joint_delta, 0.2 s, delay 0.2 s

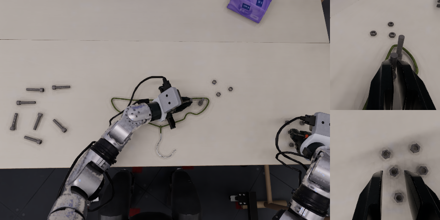R joints -26 -45 -18 15 3 70 39, 325 -364 44, 58 -3 -82, -7 -100 -1, 25. L joints -38 14 -30 28 -17 11 -33, 367 -45 42, 47 -82 -34, -86 -50 1, 7. Camera 151 24 719, 26 -1 -97, 15 -99 5

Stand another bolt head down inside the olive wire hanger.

R500500500500500500500501 L499496497504501489495493
